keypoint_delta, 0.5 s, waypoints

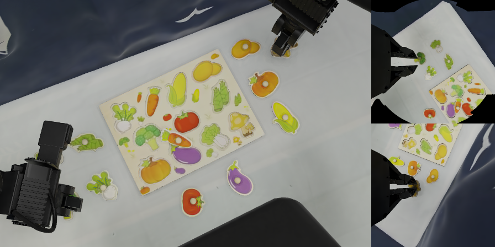R 213 1044 410, 0 100 0, 63 1 78, 12. L -235 1014 67, 0 100 0, 99 0 -15, 25. Camera 1088, 0 98 22, 100 0 0

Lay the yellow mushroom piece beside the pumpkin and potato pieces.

R509527505509499508494499490 L500500500505500499496500500
